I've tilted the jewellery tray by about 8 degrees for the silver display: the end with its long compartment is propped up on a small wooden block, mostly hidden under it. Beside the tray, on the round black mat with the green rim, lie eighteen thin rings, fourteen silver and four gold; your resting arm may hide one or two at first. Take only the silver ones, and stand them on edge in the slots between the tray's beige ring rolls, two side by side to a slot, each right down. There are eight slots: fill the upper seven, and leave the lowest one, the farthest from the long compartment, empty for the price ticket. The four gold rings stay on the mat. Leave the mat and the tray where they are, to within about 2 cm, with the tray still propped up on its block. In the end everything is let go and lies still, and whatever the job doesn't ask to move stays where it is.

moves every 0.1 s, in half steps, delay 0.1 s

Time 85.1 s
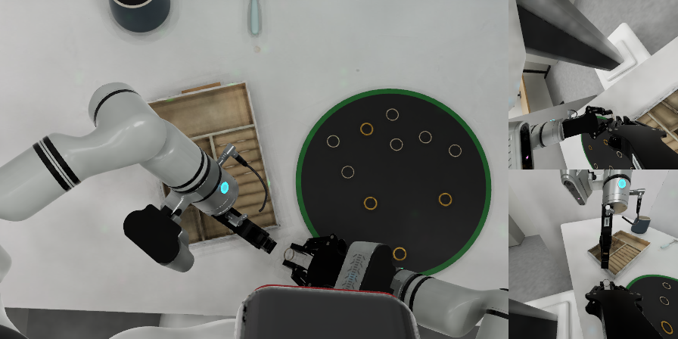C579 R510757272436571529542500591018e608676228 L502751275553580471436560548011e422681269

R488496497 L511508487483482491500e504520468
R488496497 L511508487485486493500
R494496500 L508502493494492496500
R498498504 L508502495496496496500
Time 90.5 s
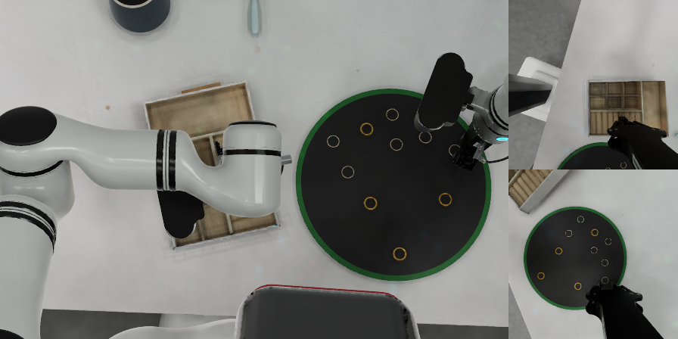C579 R574763312501600500543500590024e598647277 L489755300497599514478486597001e444671288

R498510496 L500510498
R500506496 L500504498
R500504496
R500504496
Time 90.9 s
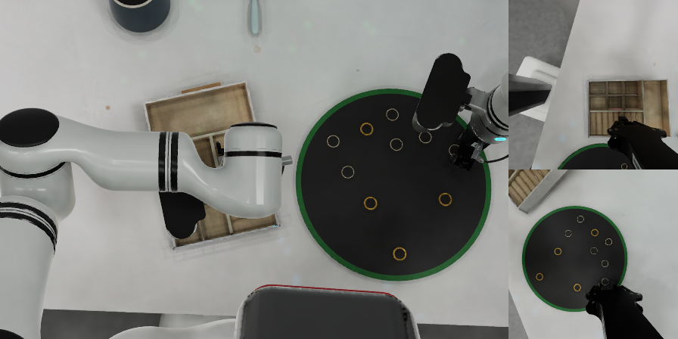C579 R574764312501600500543500590024e597648277 L489756301497599514478486597001e445671288

R500504494
R500504494
hold
hold
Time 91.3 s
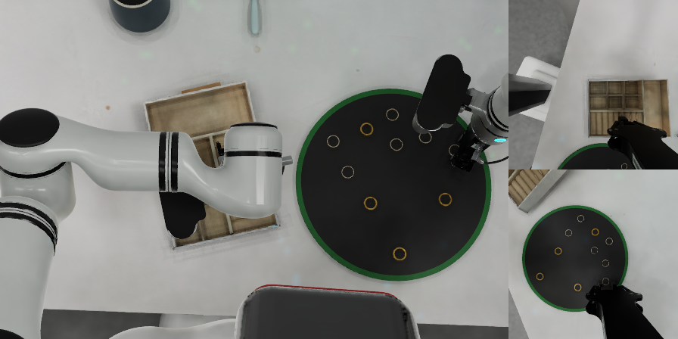C579 R574765311501600499543500590024e597648277 L489756300497599514478486597001e445671288

hold
R500502500 L500502498
R500504500 L500504500
R500506500 L500504502
R500506500 L500504502
R500506500 L500506500
R502504500 L500506500
